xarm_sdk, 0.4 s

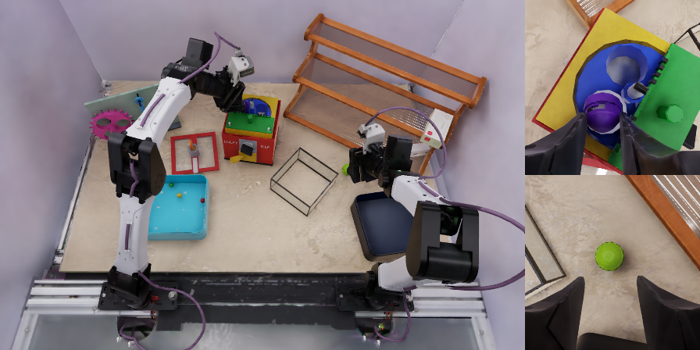R 365 -297 78, 71 28 -65, 36 -93 0, 51. L 515 52 184, 29 -76 -58, -93 -36 1, 32. Camera -155 3 963, 48 -2 -88, 0 -100 2
right.set_servo_cartesian([365.0, -296.9, 78.4, -179.6, -49.7, 20.7])
right.set_gripper_position(482)
left.set_servo_cartesian([515.4, 52.4, 183.9, 178.8, -54.2, -67.8])
left.set_gripper_position(299)

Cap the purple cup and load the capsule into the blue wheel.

right.set_servo_cartesian([365.0, -297.0, 78.5, -179.6, -49.7, 20.7])
right.set_gripper_position(494)
left.set_servo_cartesian([515.8, 53.1, 193.8, 180.6, -55.0, -69.0])
left.set_gripper_position(0)
